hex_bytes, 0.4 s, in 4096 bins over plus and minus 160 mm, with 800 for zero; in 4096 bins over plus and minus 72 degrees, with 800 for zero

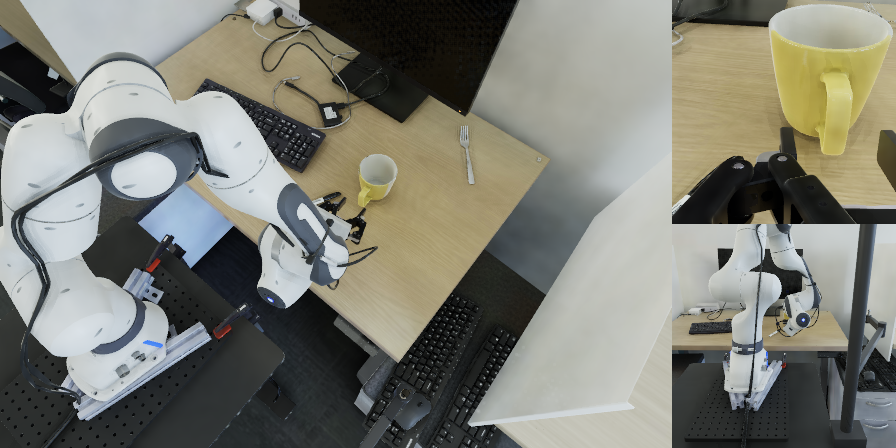R 46 953 537, 51 32 80, 84 0 -54, 52. Camera 1022, 0 89 46, 100 0 0

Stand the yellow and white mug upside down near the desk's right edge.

7BA7F88B37FD8177FC676
